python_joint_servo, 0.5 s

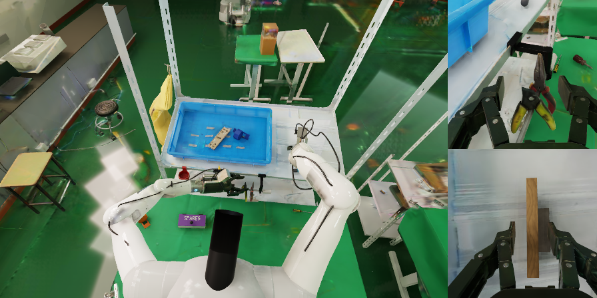R joints 152 -61 -133 65 -96 -50 140, 701 -393 358, 69 -27 -67, -21 -96 17, 39. L joints -100 52 81 -74 36 35 -7, 511 -108 276, 30 -90 -31, -95 -30 -5, 65. Camera -117 1 1281, 65 1 -76, 4 -100 3
right.servo_j([2.653, -1.070, -2.318, 1.126, -1.670, -0.875, 2.449])
right.gripper.move(0.039)
left.servo_j([-1.740, 0.915, 1.414, -1.286, 0.621, 0.612, -0.118])
left.gripper.move(0.065)

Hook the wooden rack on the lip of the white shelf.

right.servo_j([2.603, -1.075, -2.320, 1.085, -1.682, -0.839, 2.440])
right.gripper.move(0.040)
left.gripper.move(0.066)
